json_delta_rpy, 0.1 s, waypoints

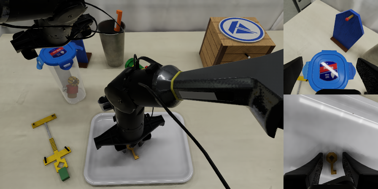R 235 30 16, 0 1 -100, 37 -93 -1, 35. L 408 215 198, 52 41 -75, 63 -78 1, 99. Camera 20 10 484, 63 -1 -78, 1 -100 2

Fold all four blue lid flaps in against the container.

{"right": {"position": {"x": 0.5, "y": -2.1, "z": -1.2}, "rotation": {"roll": -0.3, "pitch": -0.2, "yaw": 0.4}, "grip": 0.34}, "left": {"position": {"x": 1.0, "y": 4.6, "z": -33.5}, "rotation": {"roll": -0.2, "pitch": 0.3, "yaw": -0.2}, "grip": 1.00}}
